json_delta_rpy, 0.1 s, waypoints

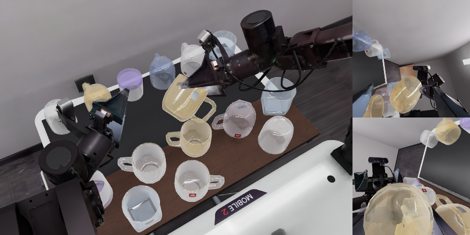R 274 -6 254, 26 89 -38, 22 -43 -87, 76. L 302 143 265, 58 -82 3, -21 -11 97, 88. Camera -78 235 785, 48 -28 -83, -50 -87 0

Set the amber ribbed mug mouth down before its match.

{"right": {"position": {"x": 34.7, "y": 24.2, "z": 17.2}, "rotation": {"roll": 16.8, "pitch": 1.3, "yaw": 3.3}, "grip": 0.41}, "left": {"position": {"x": 0.7, "y": 0.3, "z": 1.4}, "rotation": {"roll": 0.3, "pitch": -0.6, "yaw": 0.4}}}
